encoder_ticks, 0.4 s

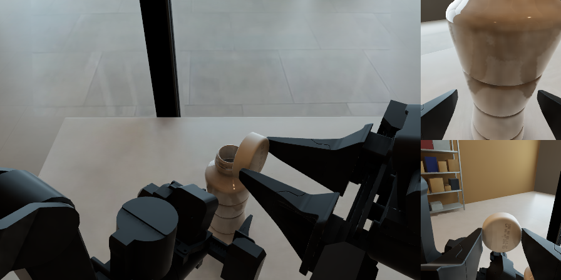R joints 34 51 23 26 -23 0, 233 -14 297, 55 83 -2, 83 -55 -2, 32. L joints -34 120 26 77 0 0, 350 10 70, 79 -54 -29, -57 -82 0, 79. Camera 62 28 491, 72 0 -70, 0 -100 0
2432,2629,2308,2349,1788,2050,32,1659,3412,2344,2920,2052,2050,79

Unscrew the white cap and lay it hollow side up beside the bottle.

2432,2629,2308,2349,1788,2050,0,1662,3290,2216,2932,2059,2035,79
